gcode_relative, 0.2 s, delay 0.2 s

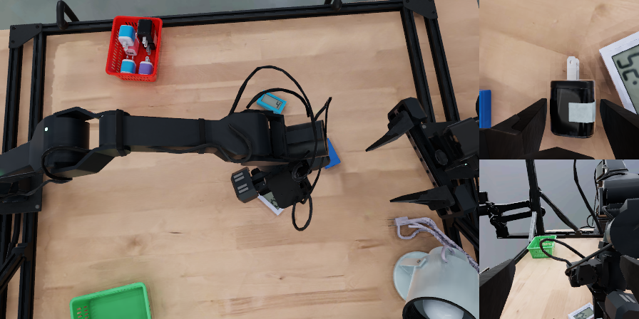R -58 -226 220, -25 97 2, 96 25 -8, 80. L -31 -106 26, -20 -34 -92, -32 91 -26, 39. Camera -129 1 722, 21 -2 -98, -8 -100 0

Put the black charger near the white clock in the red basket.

T2 G91 G1 X0.3 Y-0.3 Z5.6 A0.0 B0.0 C0.0 S0.0
